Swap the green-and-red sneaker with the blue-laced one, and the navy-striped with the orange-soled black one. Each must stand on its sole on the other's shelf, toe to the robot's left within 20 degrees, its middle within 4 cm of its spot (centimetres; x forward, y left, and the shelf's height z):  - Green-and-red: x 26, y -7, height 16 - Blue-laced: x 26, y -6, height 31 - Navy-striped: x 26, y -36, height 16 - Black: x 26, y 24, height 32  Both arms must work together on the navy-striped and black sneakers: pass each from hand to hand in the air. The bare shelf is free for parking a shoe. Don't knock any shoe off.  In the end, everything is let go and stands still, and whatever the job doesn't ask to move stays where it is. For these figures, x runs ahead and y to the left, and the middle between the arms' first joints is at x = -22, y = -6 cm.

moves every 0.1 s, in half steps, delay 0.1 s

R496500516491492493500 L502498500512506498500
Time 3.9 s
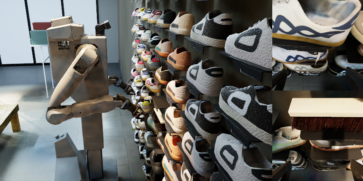C520 R516683636580558514516500401089e366669615 L495685755579561511514499401089e347668730

R496494530480484483500 L506496501527512494500
R490496539475480480500 L506494503535518493500
R492500531473480480500 L501498504535518493500
R493498533473480480500 L501502504533518493500
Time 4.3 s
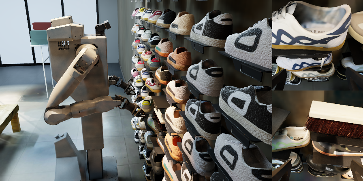C520 R514682642584551515525487404089e364667608 L497682756583555514507516401089e346667739

R493498533473480480500 L502502502533518495500
R493496535475480480500 L502502502533516495500
R493498535475480480500 L504498503533516493500
R493498535475480480500 L504500501533518493500
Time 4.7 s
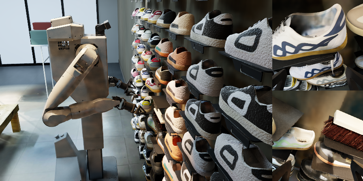C520 R512682650588543519535466412089e365664597 L499681756587547517497538408089e343664753

R493496535475480480500 L504500503535518495500
R495494536475480480500 L504498503535516495500
R497492536475480478500 L504498501533516493500
R499492536475480476500 L504498501531518492500
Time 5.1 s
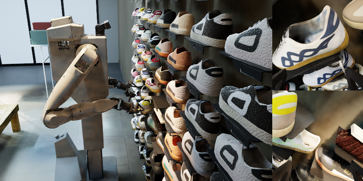C520 R509682658590536524541448425089e368662587 L500680757591539517490559420089e344660766

R499494536475480478500e548498446 L504498503533518493500
R499494536475480478500e550498449 L504498503535518493500
R501490535473480478500 L504500499533518495500
R501490535473480478500 L504500501533518495495
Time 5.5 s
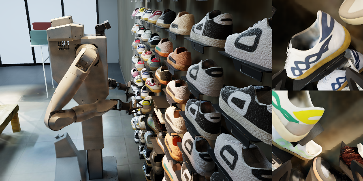C520 R507682666591528531541431441089e375661579 L501679757594530514485577438089e345656778

R499492536475480478500 L506496501533518493495
R499492534475480478495 L506496501533518493500
R499494536475480478495 L506496501533518493500
R499492536475480478500 L506496501534518491500
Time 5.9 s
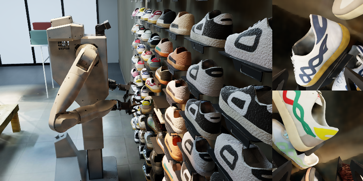C520 R505682674589521539537417460085e383662573 L502678757597523510483590459084e348651789

R501494535475482478500 L506496501533518493500e529468565
R506494517486490486500 L504500501519510497500e524478546
R506494515488490488500 L506496501519510497500
R501494520486488486500 L506496501521510495500
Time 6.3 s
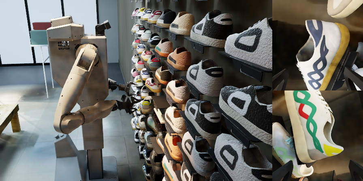C520 R504681681587517546531408475084e390663570 L503677757598518504484596478084e353646800

R501494522484486486500 L504500499521510495500
R507494509489494490500 L501500504512506498500
R507492507491494491500 L502500502508506497500
R503496510491494491500 L500500500510506497500
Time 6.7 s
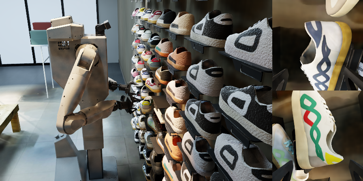C520 R503681684585515550526405484084e394663569 L504676757599515501486598490084e355643804

R500496512491492493500 L502500500512506498500
R502496512491492491500 L502500498512506498500
R504494513489492490500 L502500500512508498500
R505494509491494493500 L502502502510506497500e513486522
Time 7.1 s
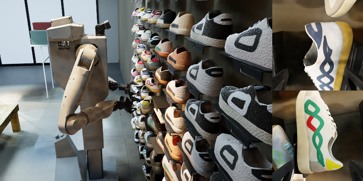C520 R502681687583515553523403491084e397663568 L504675757599512498488599499084e357641807

R506494501497498495500
R507494497
R504496499
R504496499
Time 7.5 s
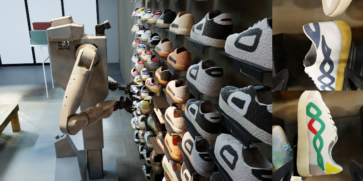C520 R502681688583515554521403494084e399663568 L504676757599512496488599502084e358640809

R504496499
R504496499
R504496499
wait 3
R515500508496498485500 L526504500
R528500518494498473500 L553508499
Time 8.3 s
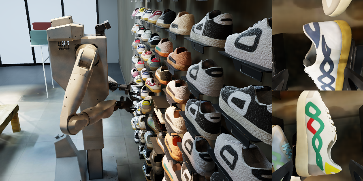C520 R503681688583513554519402495084e400664568 L505676757599512496488599503084e359641809

R543502510495500481500 L565502497
R546498501 L562492491
R546498492 L548490489
R548494491 L536492491
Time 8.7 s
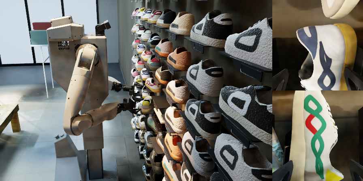C520 R510682689584507554510400498084e404666570 L515677756599512496488599503084e366647807

R548494491 L529496494
R548496491 L529498494
R542498492 L521496497
R536500491 L510496499
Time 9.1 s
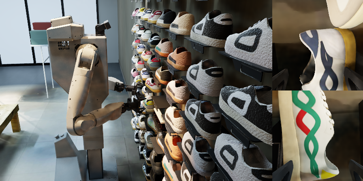C520 R519680688584506555509400497084e409667571 L520677755599512496488599503084e370651805

R531500492 L472494500
R529500492 L441488502
R521500495 L448496499
R510500497 L441504500
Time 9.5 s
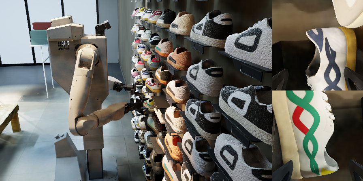C520 R524680687583506555508400497084e412668571 L515675754599511496490599503084e367648806

L439490505
L449492503
R482498485 L472508496497502506500
R465496475 L494508499
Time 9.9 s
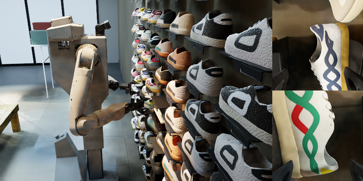C520 R525680686583506555508400498084e412667570 L506673755599511496489599503084e360641809

R458500470
R468504483
R476502486
R478498485
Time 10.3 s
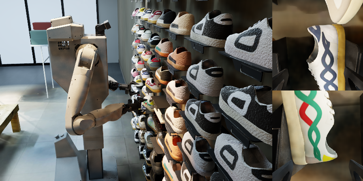C520 R519681682583507555509400498084e408664566 L506674755599512495489599503084e360641809

R476494486
R477504489
R481502489
R483498490
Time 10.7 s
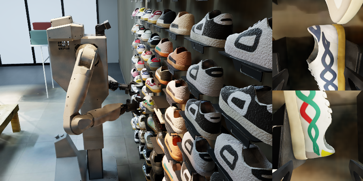C520 R516680680583506555509400498084e406662563 L506674755599512495488599502084e360641809

R483498490
R483500492
R487500494
R492500497
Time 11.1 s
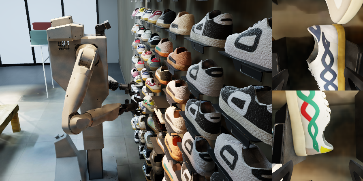C520 R513679678584506555509400498084e404660562 L506674755599512495488599502084e360641809

R496500497
hold
hold
hold
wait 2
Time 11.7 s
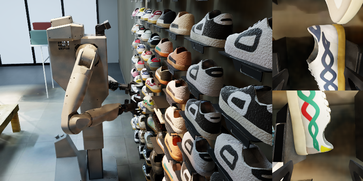C520 R513679678584507554509400498084e404659561 L506674755599512495488599502084e360642809

hold
R506528487495502509500 L505506480500496502500
R510556473490504517500 L508516461499492504500
R510558471489504519500 L510512457498490502500
R510562471489504519500 L514506460496490501500
R510566469489504521500 L514510460497488504500
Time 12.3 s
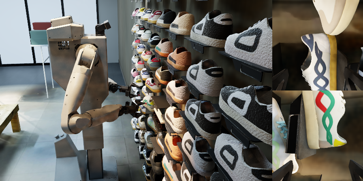C520 R514687674583517552519402502084e404658560 L506678748599516500484599500084e361648803

R510560471490504517500 L515506464498490502500
R512558471490504515500 L514508462498490502500e501552434
R514562470490504515500 L512514459500490502500e495554423
R514560470490502515500 L508516457498490502500
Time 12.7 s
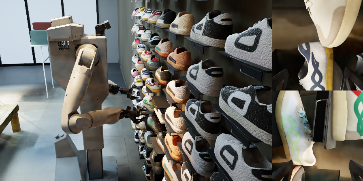C520 R515699668582531548531405508084e405658559 L508680741598518506482598499084e363656795

R520554473490502515506 L508516455495490503500
R521546477490504515506 L511510465497490504500e499542425
R521538483492504513500 L512508469498490502500e491540418
R518528488495502509500 L508506473496492499500
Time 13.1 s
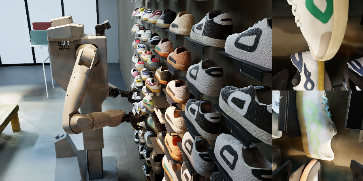C520 R518710663579543544542410514088e407658559 L509683734597521512479598496084e363664782

R519520493495502507500 L504512472496494501506
R521514495495502507500 L503512476499496504506e489520438
R520510499497500506500 L505508482502494502500e484520427
R518508499497500504500 L505502482498494500500
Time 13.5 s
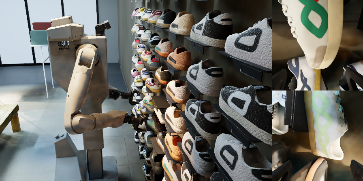C520 R521715661576550541547413517088e410659559 L511685729596522515478597495089e362669772

R516510498497502506500 L499508480
R516510500497502506500 L500512486499498504500e487508450
R516508502497500504500 L502508488500496502500e485510437
R514506500497500504500 L500504486498494502500
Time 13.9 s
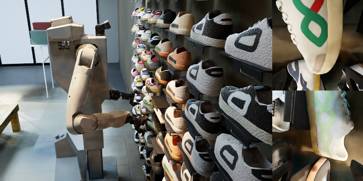C520 R523717660575553539550416518088e412660560 L511686727596523517478597494089e360671763

R508504501 L498506484
R504502503 L499504496e496500487
Le495500489
hold
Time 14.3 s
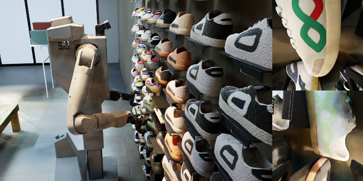C520 R525717659574555538551416519088e413660560 L511686724595524518477597492089e359672756

R501500504
R501500504
hold
hold
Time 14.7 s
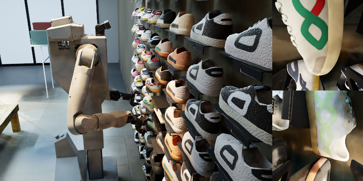C520 R525717659575555538551416519088e413661561 L511686725595524519477597492089e359672756

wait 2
R521516507 L524510503500502500500
R544532514 L547518509500504500500
R559538525 L565518511
R563532529 L572506516e557528484
